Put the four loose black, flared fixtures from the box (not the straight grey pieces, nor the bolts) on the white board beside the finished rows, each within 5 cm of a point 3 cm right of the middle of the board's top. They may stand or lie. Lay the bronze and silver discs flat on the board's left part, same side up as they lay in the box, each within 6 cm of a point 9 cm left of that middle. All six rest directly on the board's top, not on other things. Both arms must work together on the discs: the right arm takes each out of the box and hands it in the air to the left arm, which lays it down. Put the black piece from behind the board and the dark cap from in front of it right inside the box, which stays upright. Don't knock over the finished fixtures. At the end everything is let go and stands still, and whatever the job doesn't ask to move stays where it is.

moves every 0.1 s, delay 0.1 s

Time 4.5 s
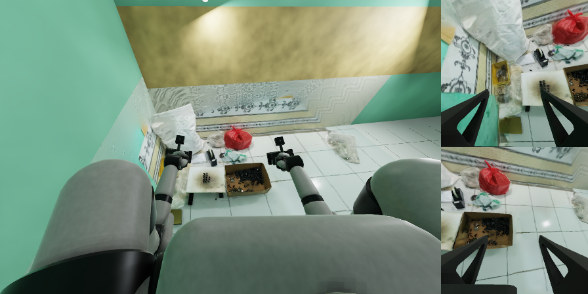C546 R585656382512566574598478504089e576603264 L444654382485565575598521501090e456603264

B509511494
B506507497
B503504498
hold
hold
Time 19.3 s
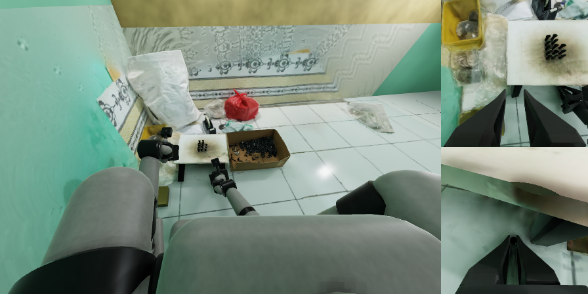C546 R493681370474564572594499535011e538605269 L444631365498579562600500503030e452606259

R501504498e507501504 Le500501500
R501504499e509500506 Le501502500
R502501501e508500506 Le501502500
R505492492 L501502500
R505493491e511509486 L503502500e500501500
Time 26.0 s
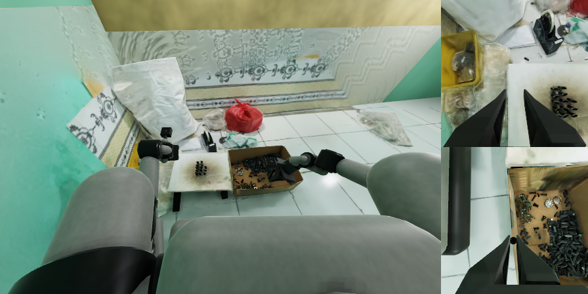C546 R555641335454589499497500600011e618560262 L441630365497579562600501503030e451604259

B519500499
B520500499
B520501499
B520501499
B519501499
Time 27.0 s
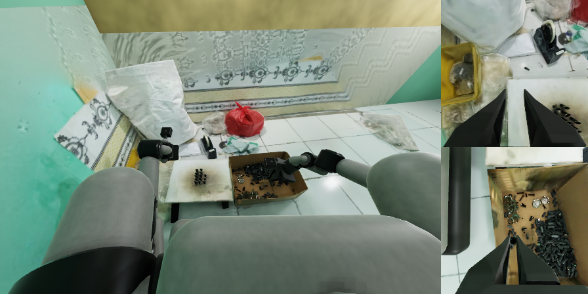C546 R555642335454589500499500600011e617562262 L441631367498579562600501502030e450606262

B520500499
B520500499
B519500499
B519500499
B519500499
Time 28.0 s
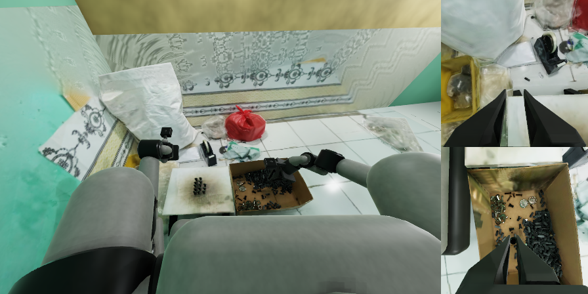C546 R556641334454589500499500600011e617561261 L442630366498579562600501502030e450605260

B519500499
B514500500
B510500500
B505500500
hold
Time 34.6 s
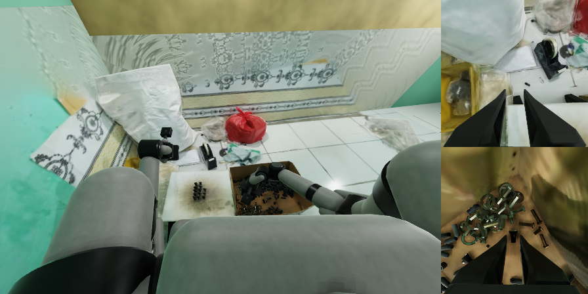C546 R530678323486594469410501544023e582588276 L439629363498579562600501502030e447604257

R499503500
R499502500
R499502500501500500477
R499502500501500500477
R499502500500500500489
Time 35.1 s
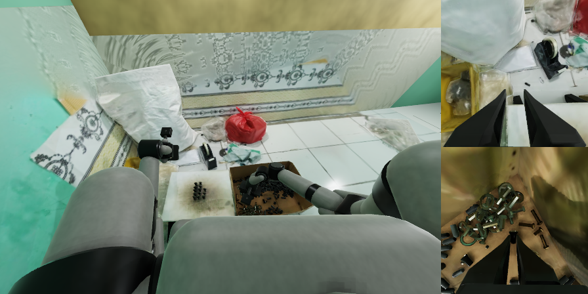C546 R530679323486594469410501544010e582588277 L439629363498579562600501502030e447604257

R499502500500500500491
R500502500500500500491
R500502500500500500491
R502491504
R503480507
R504463509501502500491
R506455509501504499491
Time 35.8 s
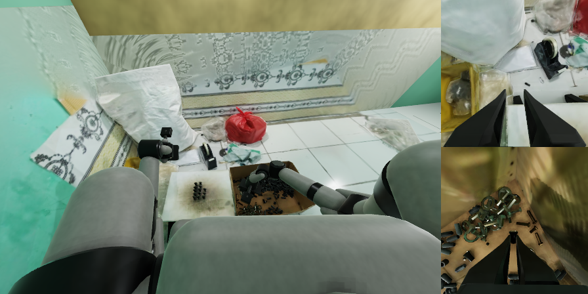C546 R529673324483594469410499544010e585586276 L439629363498579562600501502030e447604257

R505449503500506498491e531470501
R504448499499507498491e531464502
R491450503500511498491
R479454508501514498491
R458472504500515499491
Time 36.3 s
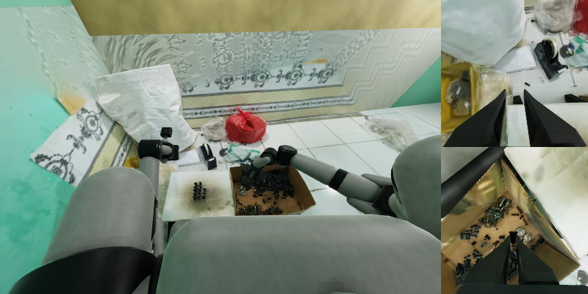C546 R527647328480594473419499558010e595575277 L439629363498579562600501502030e447604257

R446488502499516500491e480506516
R441498505499517500491e470510520
R440497511501516500491
R440498516502514501491
R438502510501511501491
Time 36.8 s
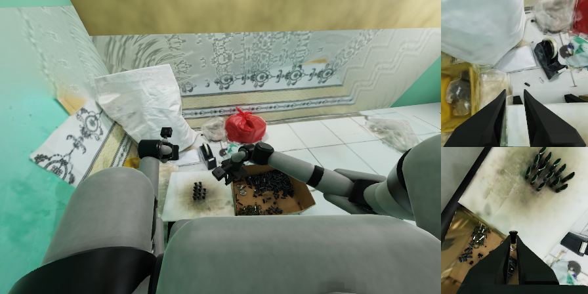C546 R502642330474594479438501579010e585578283 L439629363498579562600501502030e447604257

R450506506500507501491e463508516
R462507504e471502514
R483504504
R494500504
R498499502
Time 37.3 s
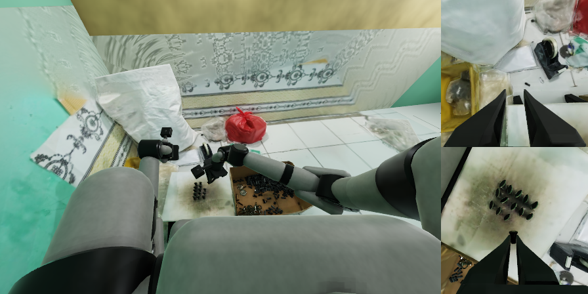C546 R484645332472594480445501583010e571582289 L439629363498579562600501502030e447604257

hold
hold
hold
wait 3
R498507498
R496513496
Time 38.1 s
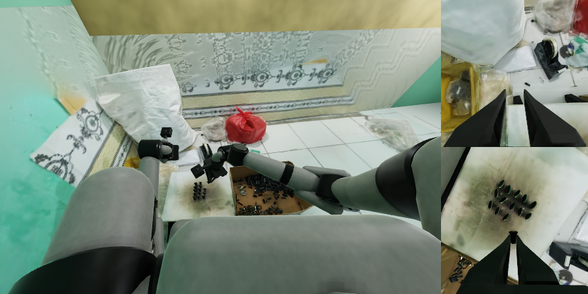C546 R484644333472594481445500584010e571582289 L439629363498579562600501502030e447604257

R496516495
R496517492
R497514494
R496511495
R497508496500498500514
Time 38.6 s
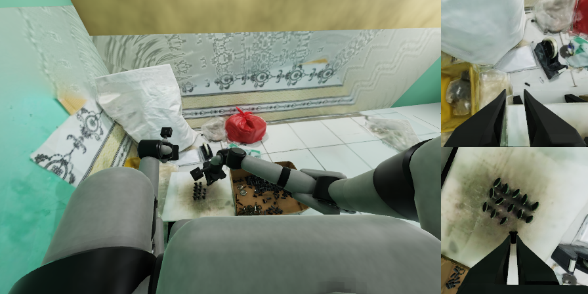C546 R483649332472594482447500585010e569583288 L439629363498579562600501502030e447604257

R498506496500498500507
R498504496500499500505
R499504496
R499504496
R499504497
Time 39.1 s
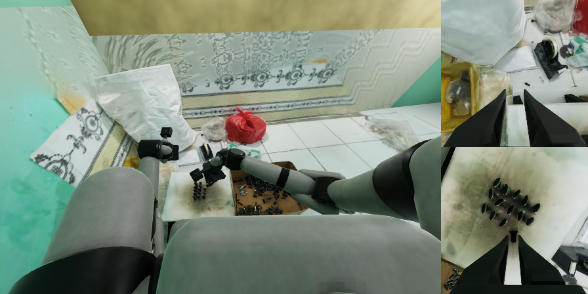C546 R483650332472594482446500584017e569583288 L439629363498579562600501502030e447604257

R503494499
R507483501
R524479499
R542484496e539482496
R559495494498504498515e548481487
R565501494499507498515
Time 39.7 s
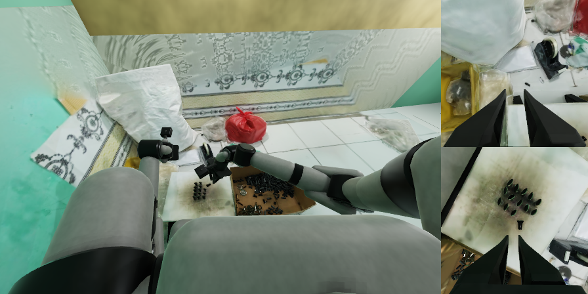C546 R491641331470594482445498583019e579579287 L439629363498579562600501502030e447604257

R564504493499509499510
R563507491498510499500
R562507490498510499500
R562506490499509499500
R562506489499508499500
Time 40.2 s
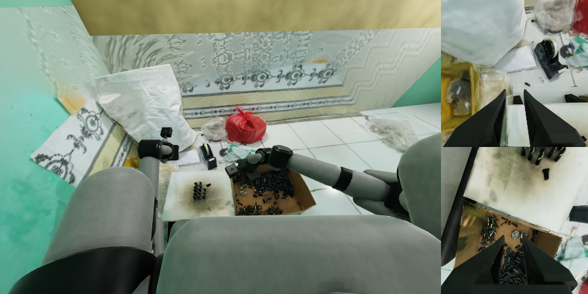C546 R521641329469594487459499591031e600569275 L439629363498579562600501502030e447604257

R561506488499508499500
R560511488499509499500
R559516489499508500500
R547533490498506500500
R537548492498505499500
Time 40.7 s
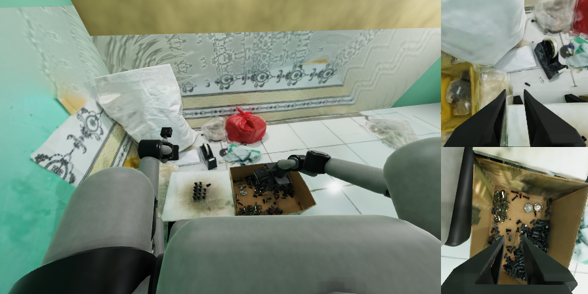C546 R549644326467594492473498596031e612557264 L439629363498579562600501502030e447604257

R516557491498503500500
R501558494
R494546498
R494535499
R495518500
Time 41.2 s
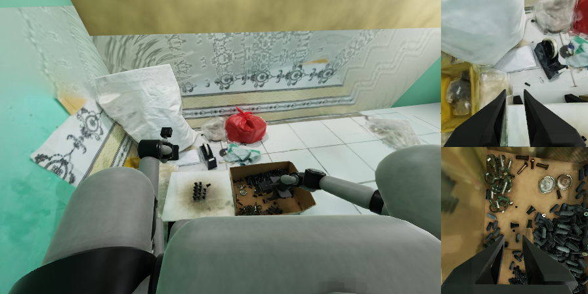C546 R557668323468594491477501597031e608568263 L439629363498579562600501502030e447604257

R497507501
hold
hold
hold
R497511499
R493520498
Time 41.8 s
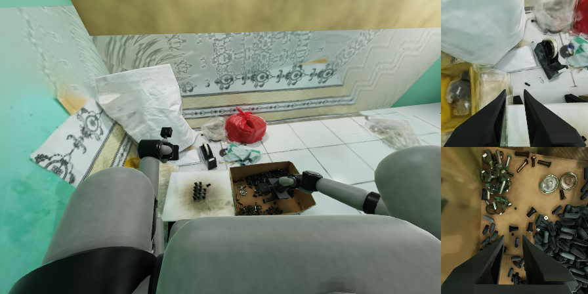C546 R556671324468594492477500597031e606572263 L439629363498579562600501502030e447604257

R491523496
R490519496
R494511498
R497507499
R499505499
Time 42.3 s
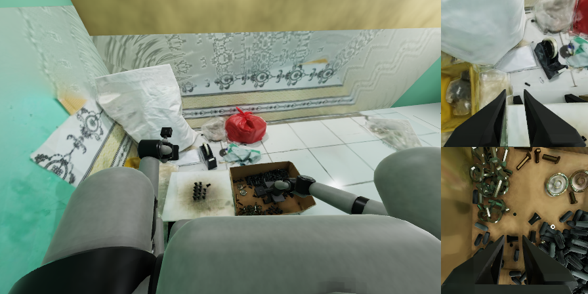C546 R553678324468594492476500597031e603577263 L439629363498579562600501502030e447604257

R500505499
R500504499
R500503499
R500502499500499500469
R500502499500499501469
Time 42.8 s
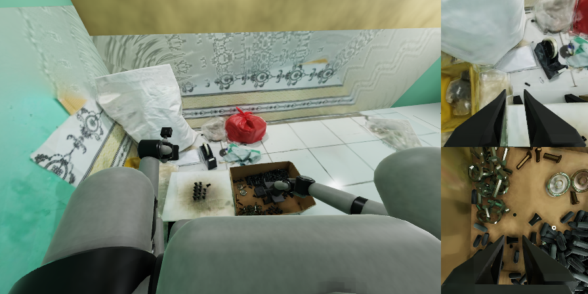C546 R553679324468594492476500597025e602577263 L439629363498579562600501502030e447604257

R500502499500500501482
R501503499500500500482
R501503498499500500482
R505492499
R509481500
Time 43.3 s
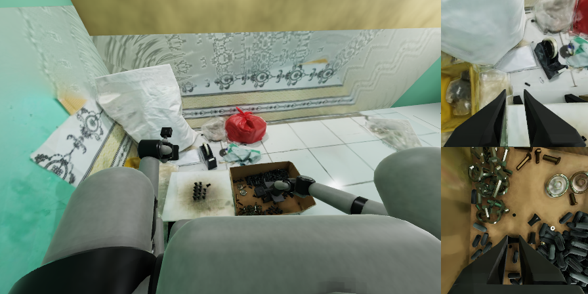C546 R553678324467594492475499597019e603576263 L439629363498579562600501502030e447604257

R510466500
R511456501
R508449500
R505447496
R490451495
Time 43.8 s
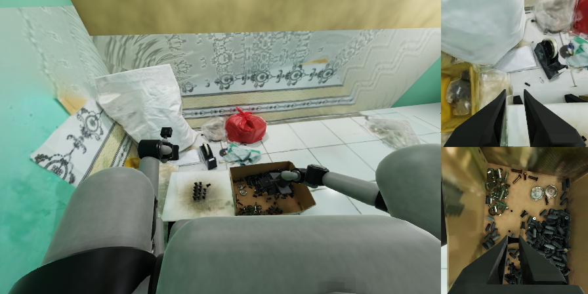C546 R554658326465594494476497597019e610564263 L439629363498579562600501502030e447604257

R478456496
R460472495
R449485495498500500490
R442496496
R438499495
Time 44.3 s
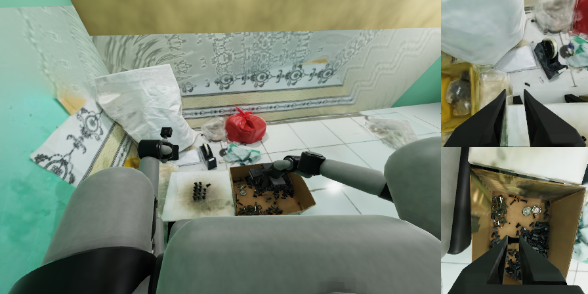C546 R539642325467594494477498597019e610560266 L439629363498579562600501502030e447604257

R438498498
R439498499
R440500499
R440501499
R440502499
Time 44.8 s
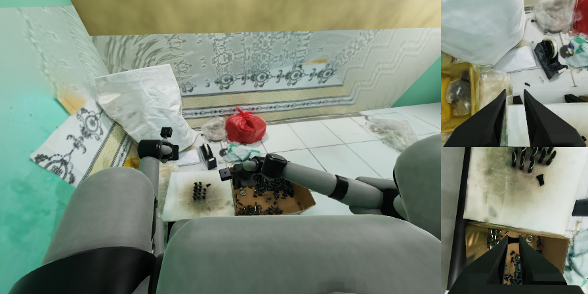C546 R510642324466594494477498597019e595574276 L439629363498579562600501502030e447604257

R442503499
R454505497
R466506496
R484505497
R496505497
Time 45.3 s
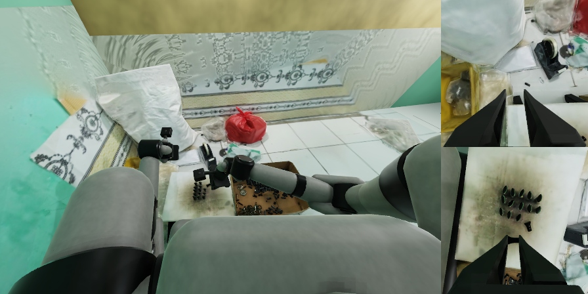C546 R487643324465593494476498597019e578582284 L439629363498579562600501502030e447604257

R501504497
R502504497
R502504496
R502504496
R502504497
R502504496
R502504496
R502504496
R502504497
R502504496
R502504497
R500511495499501498490
R498518494
R496518494
R495515495
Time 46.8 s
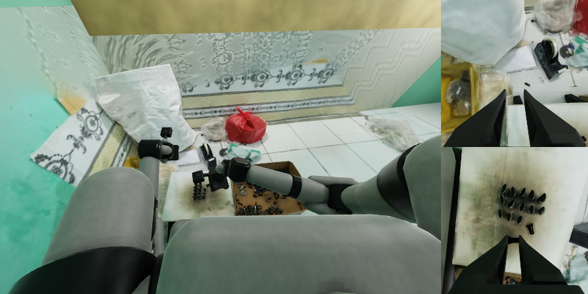C546 R487647324467594493477499597019e576584284 L439629363498579562600501502030e447604257

R495511498
R494511497
R496507497499499500514
R497504498499499500510
R498502498499499500509
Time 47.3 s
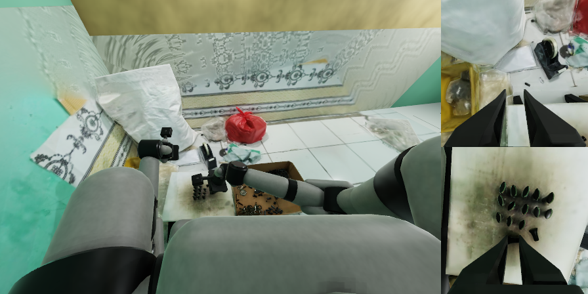C546 R486651323468594493478500598023e574586283 L439629363498579562600501502030e447604257

R498502498
R499502498
R499502498
R503492499
R507481500
R523477502500498500500
R539482504500497499500
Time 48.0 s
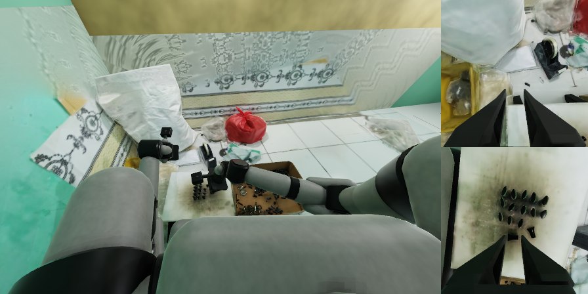C546 R486646323467594493476499597027e577583283 L439629363498579562600501502030e447604257

R553494504501492495500
R555499505503486492500
R549500503504483491504
R546500504504483492500
R544501502504482492500
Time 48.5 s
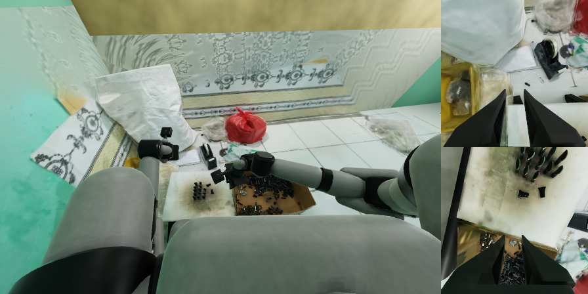C546 R509642326476597493458496591029e592571282 L439629363498579562600501502030e447604257

R545502502504483491500
R545502502504483491500
R544502503503483491500
R545508503503483491500
R547515503504483491500
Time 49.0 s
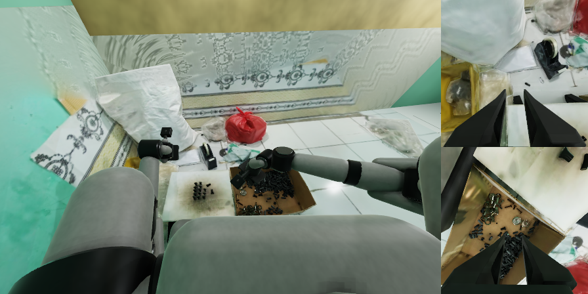C546 R528642328490599496432496574030e601559279 L439629363498579562600501502030e447604257

R540532501503486493500
R531545501503489495500
R516554498501494497500
R500557493499497500500
R492547493
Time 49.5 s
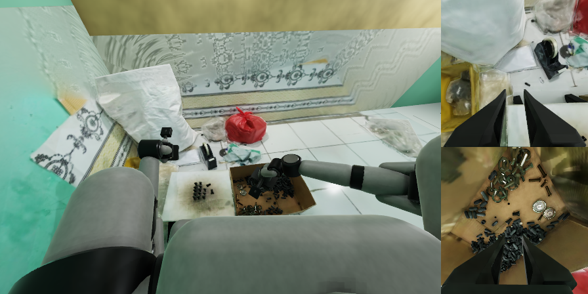C546 R546660331502600501420501560030e602560278 L439629363498579562600501502030e447604257

R493535495
R496516500
R497505503
R498500502
R498500502
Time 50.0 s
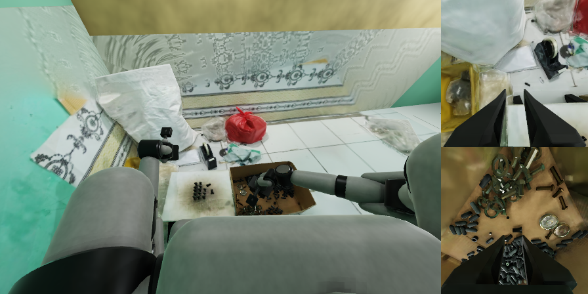C546 R544671328502600500420502560030e597568278 L439629363498579562600501502030e447604257

R498500502
R498501501
R498501501
R498500502
R498500502
R498500502
R498501501
R498501501
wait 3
R499510503
R499519505
R500522502
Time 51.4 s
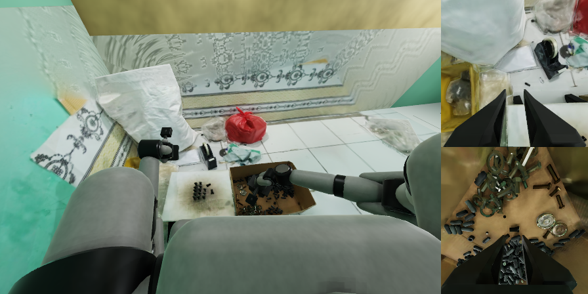C546 R544673331501600501419500559030e596569279 L439629363498579562600501502030e447604257

R498519497
R498512498
R499508500
R500505499
R500504498
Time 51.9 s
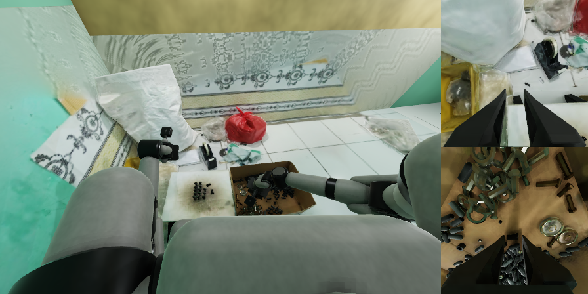C546 R543679331501600501419501559030e593573279 L439629363498579562600501502030e447604257

R500504498
R501503498
R501503498499500500470
R501503498499500500470
R501503498500501500482
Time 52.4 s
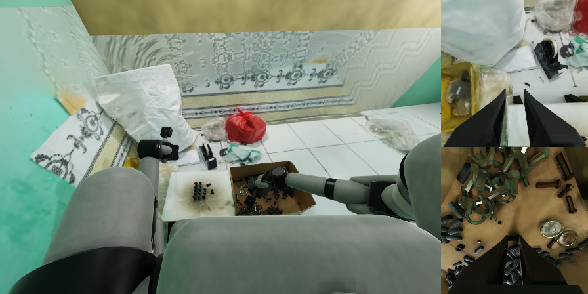C546 R543679331501600500419501559019e593573279 L439629363498579562600501502030e447604257

R501503498500501500482
R501503498499501500482
R501492498
R502480499
R502465499500502499490
R507457501500505498490
